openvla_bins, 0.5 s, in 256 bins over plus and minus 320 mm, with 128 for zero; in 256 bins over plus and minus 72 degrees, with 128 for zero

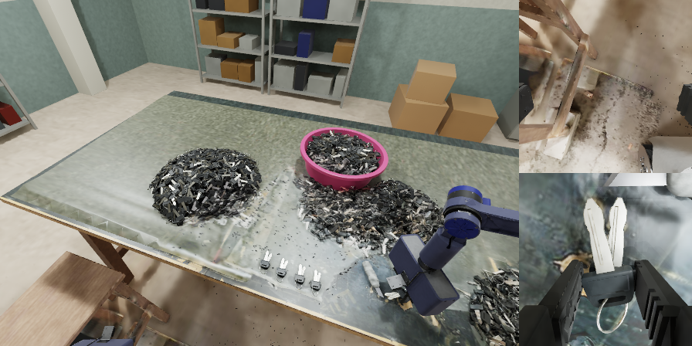R 362 306 630, 0 75 66, -10 -66 74, 28. L -439 521 768, -2 30 95, 100 -1 2, 82. Base. Camera 669, 1 -75 -67

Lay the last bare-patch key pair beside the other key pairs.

128 120 121 128 128 128 49 128 128 128 128 128 128 255 128 128 128
